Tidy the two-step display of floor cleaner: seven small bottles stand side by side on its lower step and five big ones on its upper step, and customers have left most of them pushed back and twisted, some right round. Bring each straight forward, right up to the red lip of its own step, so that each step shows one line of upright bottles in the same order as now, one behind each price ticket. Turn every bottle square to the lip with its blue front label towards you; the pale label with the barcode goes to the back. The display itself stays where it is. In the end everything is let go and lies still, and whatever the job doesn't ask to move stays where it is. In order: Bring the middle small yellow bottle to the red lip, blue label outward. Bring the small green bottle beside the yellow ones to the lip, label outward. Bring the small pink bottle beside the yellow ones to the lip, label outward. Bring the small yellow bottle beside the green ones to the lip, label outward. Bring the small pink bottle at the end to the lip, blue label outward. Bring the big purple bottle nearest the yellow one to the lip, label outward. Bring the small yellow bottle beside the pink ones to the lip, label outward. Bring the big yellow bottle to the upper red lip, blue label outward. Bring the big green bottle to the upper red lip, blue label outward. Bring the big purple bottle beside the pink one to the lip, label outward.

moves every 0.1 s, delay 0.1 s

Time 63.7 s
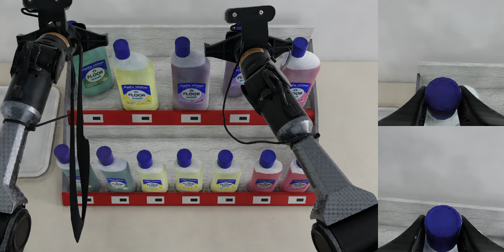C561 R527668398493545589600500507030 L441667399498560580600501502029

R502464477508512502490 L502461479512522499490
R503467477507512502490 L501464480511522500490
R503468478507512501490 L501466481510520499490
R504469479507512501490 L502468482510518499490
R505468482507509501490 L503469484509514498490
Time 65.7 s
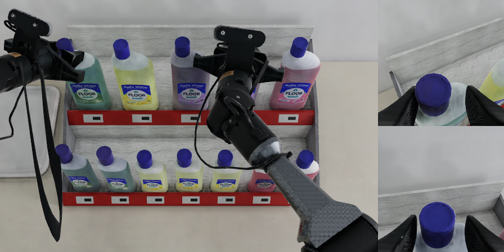C561 R527668387519543588598500479047 L441668386537557573589501454046

R494485485500500500509 L491486487499500500509
R492478478500500500505 L486478481499500500505
R490474473 L484472477
R493481481 L488481484
R497489490 L493490492
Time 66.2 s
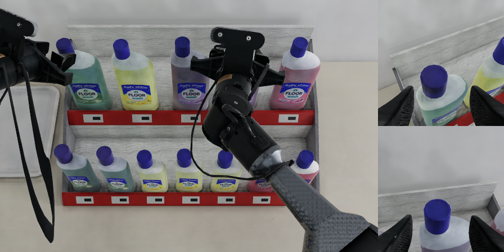C561 R525661380520543588598499478055 L438661380539558572588499453055

R498497497 L496497498
L497499500
L496499501
L496499501
L497498501
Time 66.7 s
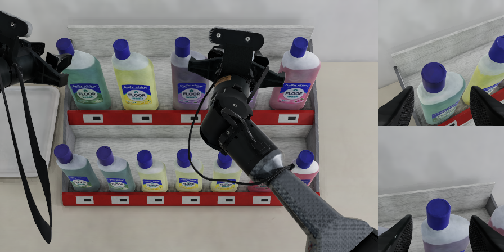C561 R524659378520543588598499478055 L437660379539558572588499453055

L498499501
hold
hold
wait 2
R507501494499498500500 L499501497501498500500
R514501487498496500500 L499500494501495500500
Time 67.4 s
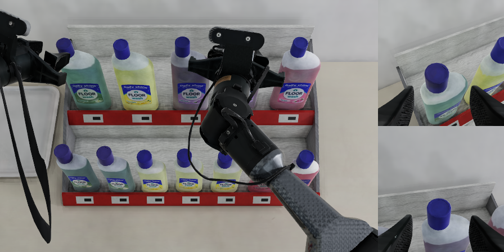C561 R524659378520543588598500478055 L436659379538558572588500453055

R523502479498494500500 L497500488501492499500
R531502476498494500500 L496500484502490499500
R531502478499495500500 L497500483502491499500
R531503478499495501500 L498501480503490499500
R531505477499495501500 L497502477503490499500
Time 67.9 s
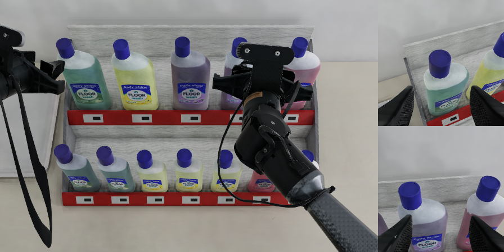C561 R535659369515546588599499484055 L434659373530557576593499464055

R529505478499495500500 L497502477503490499500
R530505478499495500500 L497502476503491500500
R531505477499495500500 L497503474502491500500
R529505478499496500500 L497503476502492500500
R529505477499496500500 L497503475502492500500
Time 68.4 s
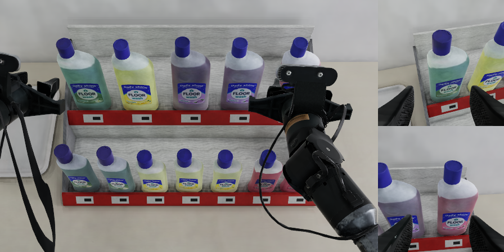C561 R549660359510548587599499489055 L433660362520555581597500476055

R531505476499495500500 L496503474503491500500
R529505477499495501500 L497503475503492500500
R527504479499495501500 L497503476503492500500
R524504481499496500500 L497503477503492500500
R521503484500496500500 L497503479502493500500
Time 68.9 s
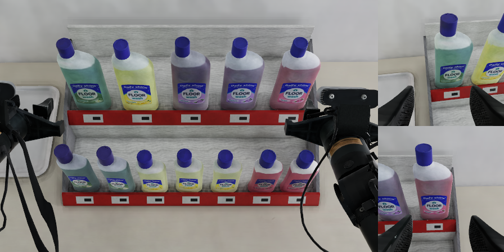C561 R562661349506550586600499494055 L431661351510553584599500488055

R517503487500497500500 L498502483502494500500
R514502489 L499502486502496500500
R511501492501498500500 L500502488502497500500
R510500494 L500502490502497500500
R509500495 L501501492
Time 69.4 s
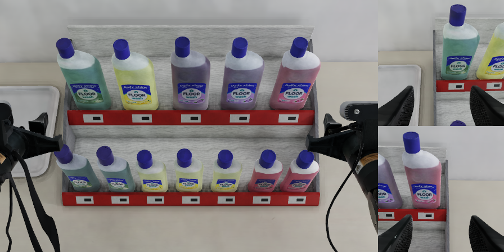C561 R568662343503552586600499497055 L429661345504553585600500496055

R506500497 L501501496
R506500498501499501500 L502501496502499501500
R507500497 L502501495
R508500496 L502501494502499500500
R507501496 L502501495
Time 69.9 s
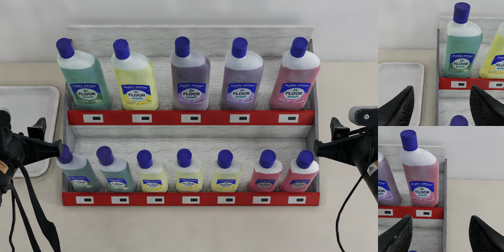C561 R571662341501551586600500499055 L429662342500552586600500500055

R505502498 L503501497
R503502499 L503501499
R503502500 L503501500
R503502500 L503501500
R503502500 L503501500
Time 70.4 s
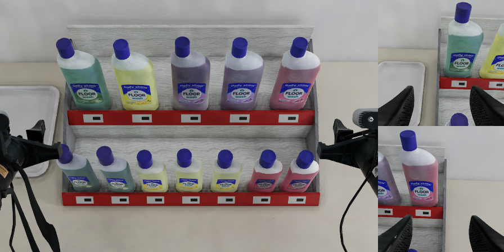C561 R572662341500551586600500500055 L429662341500551586600499501055

R502501500 L502501500
L502500500
hold
hold
hold
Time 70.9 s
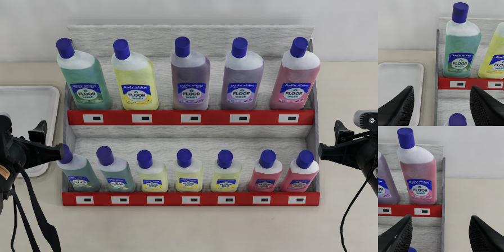C561 R572662340501552586600500499055 L429662341500551586600500500055

hold
hold
hold
hold
hold
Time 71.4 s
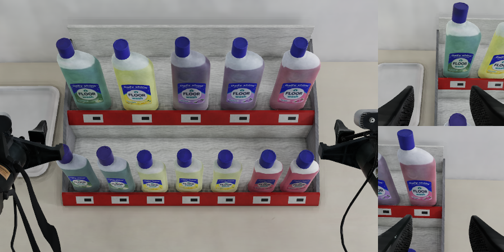C561 R572662340501551586600500499055 L429662341500551586600500500055

hold
hold
hold
hold
hold
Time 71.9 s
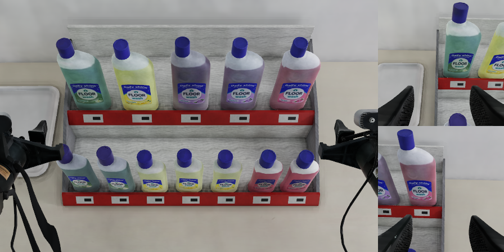C561 R572662340501551586600500499055 L429662341500551586600500500055

hold
hold
hold
hold
hold
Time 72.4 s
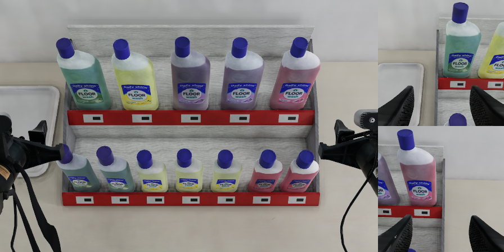C561 R572662340501551586600500499055 L429662341500551586600500500055

done
